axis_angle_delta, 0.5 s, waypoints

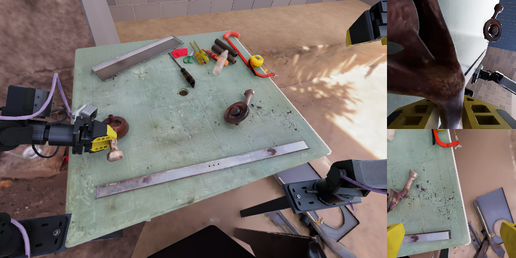R 271 -443 302, 47 0 -88, 1 -100 1, 94. L 215 197 64, 8 -88 -48, 16 -46 87, 19. Camera -35 17 481, 52 -12 -85, -14 -99 6

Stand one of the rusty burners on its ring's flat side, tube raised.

right position: 0.0 0.0 0.0
left position: 0.0 -0.3 -0.4; rotation: -0.45 -0.70 -0.55 3.6; gripper: 0.0
